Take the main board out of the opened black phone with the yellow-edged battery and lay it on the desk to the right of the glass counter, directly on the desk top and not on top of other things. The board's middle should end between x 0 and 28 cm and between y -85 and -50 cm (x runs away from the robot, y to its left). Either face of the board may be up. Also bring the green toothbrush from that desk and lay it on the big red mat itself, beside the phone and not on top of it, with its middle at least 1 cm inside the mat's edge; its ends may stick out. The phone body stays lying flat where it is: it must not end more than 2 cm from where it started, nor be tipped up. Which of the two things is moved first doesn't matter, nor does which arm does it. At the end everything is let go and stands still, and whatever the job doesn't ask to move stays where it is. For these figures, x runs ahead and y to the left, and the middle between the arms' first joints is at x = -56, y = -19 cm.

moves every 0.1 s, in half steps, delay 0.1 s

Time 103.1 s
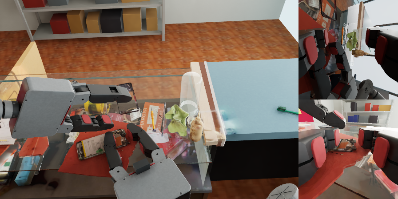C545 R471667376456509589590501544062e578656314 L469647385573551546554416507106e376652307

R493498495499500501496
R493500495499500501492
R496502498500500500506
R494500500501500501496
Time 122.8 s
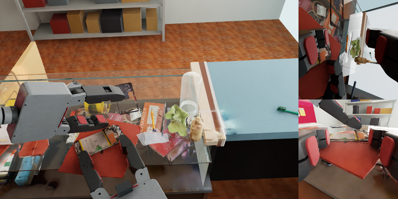C545 R460669362455505589589500545106e569667298 L463651390568550554553416511106e375656303

L496502498
L496502498500496500500
L496500498
L493500501501496501500
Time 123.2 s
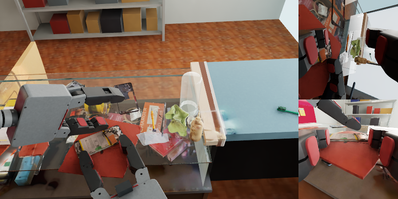C545 R460669362455505589589500545106e569667298 L463652389567551555553416514106e375657302

L493502501
L496502501501496501500
L496500501
L493500501501496501500
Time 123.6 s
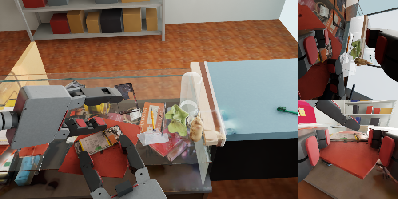C545 R460669362455505589589500545106e569667298 L462652388565551557552416515106e375657302

L493502501
hold
hold
hold
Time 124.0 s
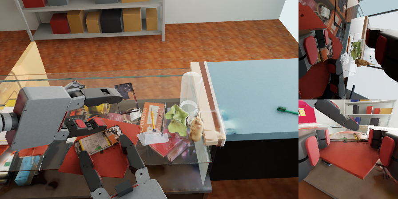C545 R460669362455505589589500545106e569667298 L461652388564551558552416516106e375658302

hold
L504504499
L510510496
L507510496
L506508497
L503506497
